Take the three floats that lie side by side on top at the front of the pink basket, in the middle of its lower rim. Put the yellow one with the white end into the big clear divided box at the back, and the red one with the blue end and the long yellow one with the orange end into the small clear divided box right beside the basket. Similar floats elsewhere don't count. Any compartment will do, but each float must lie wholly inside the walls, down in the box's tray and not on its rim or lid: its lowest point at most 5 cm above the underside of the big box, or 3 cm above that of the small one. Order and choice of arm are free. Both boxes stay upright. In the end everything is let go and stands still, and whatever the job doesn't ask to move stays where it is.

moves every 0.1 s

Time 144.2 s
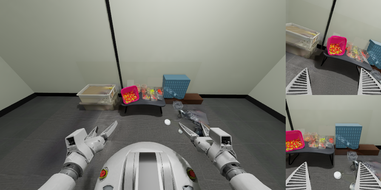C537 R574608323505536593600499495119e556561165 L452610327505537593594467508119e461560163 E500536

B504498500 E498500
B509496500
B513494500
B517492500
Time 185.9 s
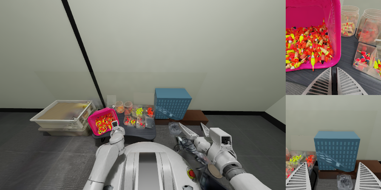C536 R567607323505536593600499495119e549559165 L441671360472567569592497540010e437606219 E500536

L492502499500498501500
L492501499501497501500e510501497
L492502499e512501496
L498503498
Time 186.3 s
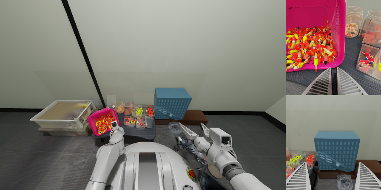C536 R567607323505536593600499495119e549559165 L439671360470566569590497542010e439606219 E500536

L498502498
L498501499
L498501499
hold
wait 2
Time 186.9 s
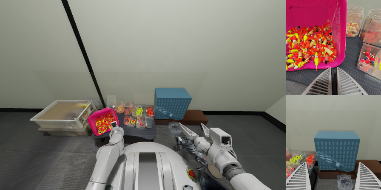C536 R567607323505536593600499495119e549559165 L439671360470566569590497543010e440606218 E500536

hold
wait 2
L487505496500495500500
L476508492501491500500
L482507493500493500500
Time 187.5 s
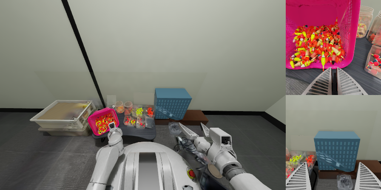C536 R567607323505536593600499495119e549559165 L433673358465565567587497549010e441606217 E500536

L485507495500495501500
L483507496500495501500
L483507496500495500500
L491504499501497500500
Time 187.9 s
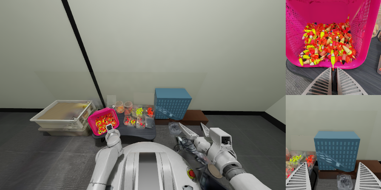C536 R567607323505536593600499495119e549559165 L426676356460565565584498554010e442606217 E500536

L496504503
L496505505500499500500
L495504506e503502507
L496503506
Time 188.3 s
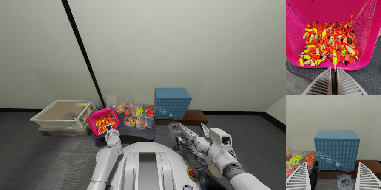C536 R567607323505536593600499495119e549559165 L424678357459565564583498555010e442606218 E500536

L498503505
L498502505
L498502505
L498502505
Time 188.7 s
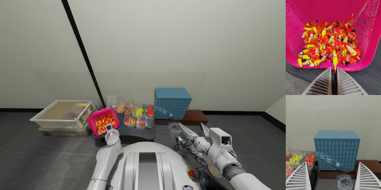C536 R567607323505536593600499495119e549559165 L423679358459565564583497556010e442606219 E500536

L498502505
L499500504
L500499503
L500499502
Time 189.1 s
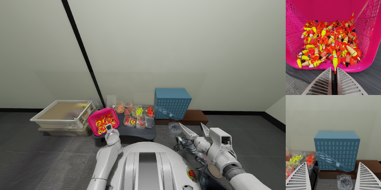C536 R567607323505536593600499495119e549559165 L423680359459565564583498556010e442606220 E500536

hold
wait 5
L502501501
L503501501
L502501500500499500495
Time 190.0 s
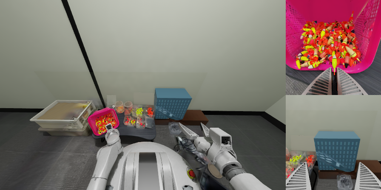C536 R567607323505536593600499495119e549559165 L423680360459565564583497555010e442606221 E500536

L501501500500499500495
L500501500500500500496
L500500499
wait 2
L502495498500500500508
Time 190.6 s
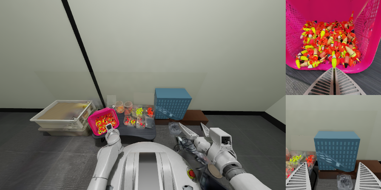C536 R567607323505536593600499495119e549559165 L423679360459564565583497556000e442606220 E500536

L503489497
L507485493
L511483490
L521484493499503500500
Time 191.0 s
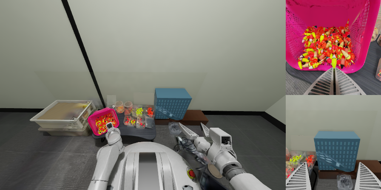C536 R567607323505536593600499495119e549559165 L428672358460564565583496555000e444606218 E500536

L529486497498505500500
L528488498498506500500
L529491502499507500500
L531495505498508501500
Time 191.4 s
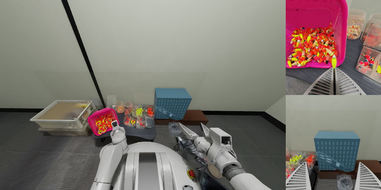C536 R567607323505536593600499495119e549559165 L441668359467566567588497547000e445606218 E500536

L533496507498509501500
L520495507499506501500
L521495507500506501500e505501505
L530494509499508500500e506502507
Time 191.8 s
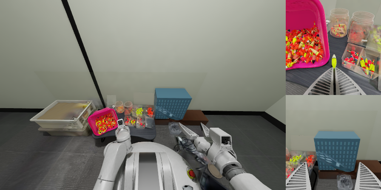C536 R567607323505536593600499495119e549559165 L453667361473567569593498537001e446607221 E500536

L535495509498509499500
L523495507500507500500
L524496507500507500500
L530496508499508500500
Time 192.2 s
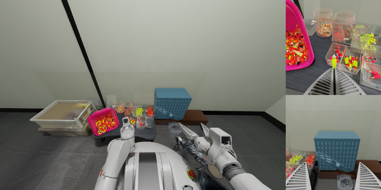C536 R567607323505536593600499495119e549559165 L465665363481568571596498527001e446607224 E500536

L534495510499509500500
L523496507499506500500
L523496507499507500500
L532496509498509500500
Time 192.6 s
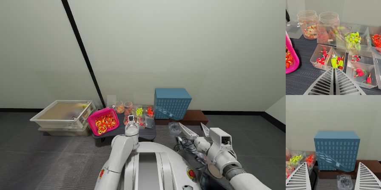C536 R567607323505536593600499495119e549559165 L476663366489569572599499517001e447608229 E500536

L536496510498509499500
L525497508499506499500
L524497510499506499500
L531497514499508500500
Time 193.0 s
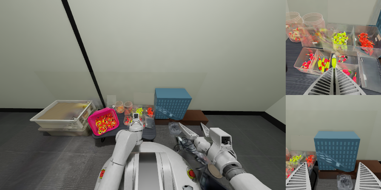C536 R567607323505536593600499495119e549559165 L488662370496570571600498507001e448608236 E500536

L535496518499509499500
L523497513499506499500
L520497517500505500500
L525499523499506500500
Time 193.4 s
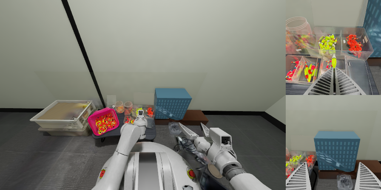C536 R567607323505536593600499495119e549559165 L498662376503571570600498498001e449608246 E500536

L528497528499507499500
L520496520500505499500
L515498522500504500500
L516501528499504500500e497491536
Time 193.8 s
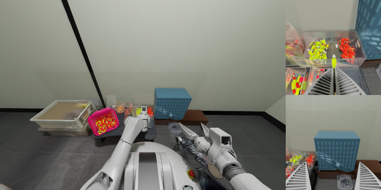C536 R567607323505536593600499495119e549559165 L506662385508572569600498491001e450606257 E500536

L517498533500504499500e497489540
L507496527
L508497522500502500500
L510499519
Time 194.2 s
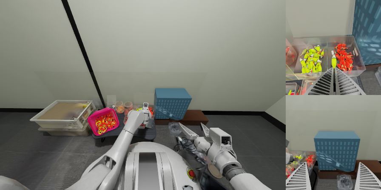C536 R567607323505536593600499495119e549559165 L509662394510572569599498488001e450602268 E500536

L509498519
L508498515500502499500
L507498512e496493516
L505499510
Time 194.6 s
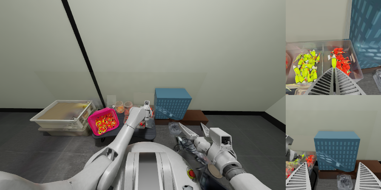C536 R567607323505536593600499495119e549559165 L513662400512572568599497486001e450599274 E500536

L500499510
L501499507
L503499506
L504499505500501499500
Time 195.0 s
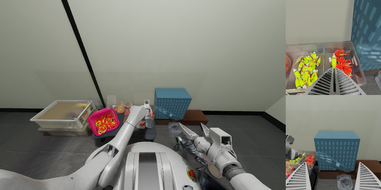C536 R567607323505536593600499495119e549559165 L512662402511572568599498486001e450598277 E500536

L505499505
L504500505
L503500503
L503499501e497498505
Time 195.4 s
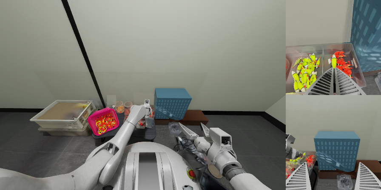C536 R567607323505536593600499495119e549559165 L513662404512572568599497485001e450597278 E500536

L503499500e497498504
L497500502
hold
hold
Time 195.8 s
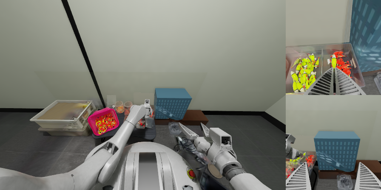C536 R567607323505536593600499495119e549559165 L513662404513572568599497485001e449597279 E500536

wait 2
L502509505500501500500
L503515508
L501515509
L499508507
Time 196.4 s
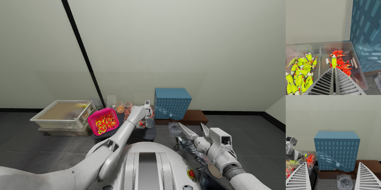C536 R567607323505536593600499495119e549559165 L514667406514572568599496484001e449595282 E500536

L500506506
L501507505500501501500
L502506505
L501504505
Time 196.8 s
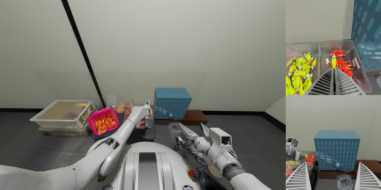C536 R567607323505536593600499495119e549559165 L515669408514572568599497484001e450594284 E500536

L501504504
L501504503
L502504503
L502503504
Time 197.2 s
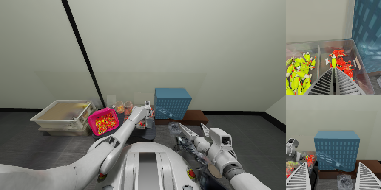C536 R567607323505536593600499495119e549559165 L515671409514573568599497484001e450593285 E500536

L502503503
L501501502
hold
hold
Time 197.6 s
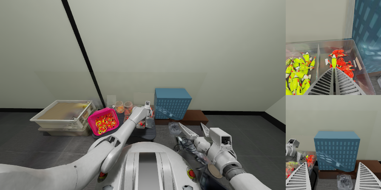C536 R567607323505536593600499495119e549559165 L515672409514572568599497484001e450593286 E500536

hold
L500499501500500501514
L501500501500500501510
hold
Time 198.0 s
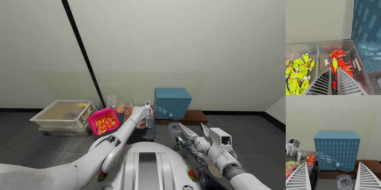C536 R567607323505536593600499495119e549559165 L516672409513572568599497484010e451592286 E500536

hold
hold
hold
L499495497
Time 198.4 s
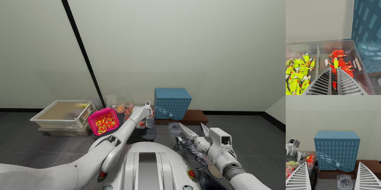C536 R567607323505536593600499495119e549559165 L515671410513572568599498484010e451593285 E500536

L499489494
L497486488
L497484482
L497478474
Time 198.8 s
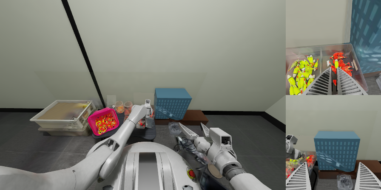C536 R567607323505536593600499495119e549559165 L514663405512572569599499484010e450595281 E500536

L496472467
L499485477
L501499490
L502503496
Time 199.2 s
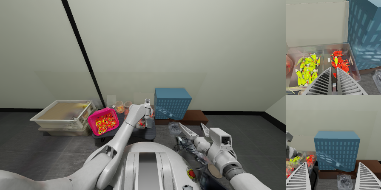C536 R567607323505536593600499495119e549559165 L513657399512572568599499484010e449599276 E500536

L502503497
L502503497
L502503497
L501502498
hold
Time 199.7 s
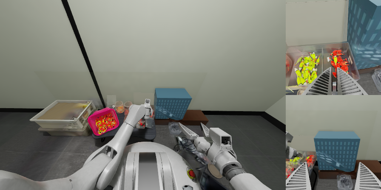C536 R567607323505536593600499495119e549559165 L513657398513572568599498484010e449599276 E500536

hold
hold
hold
hold
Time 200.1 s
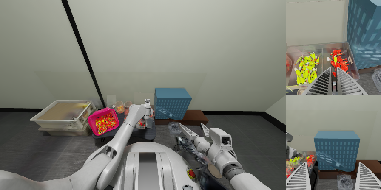C536 R567607323505536593600499495119e549559165 L513657398513572568599498484010e449599276 E500536

hold
hold
hold
hold
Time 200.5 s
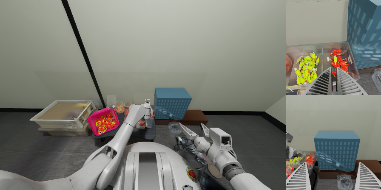C536 R567607323505536593600499495119e549559165 L513657398513572568599498484010e449599276 E500536

hold
hold
hold
hold
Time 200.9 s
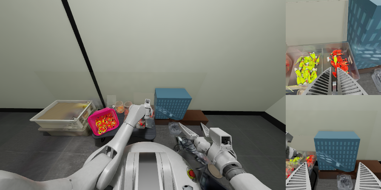C536 R567607323505536593600499495119e549559165 L513657398513572568599498484010e449599276 E500536

done
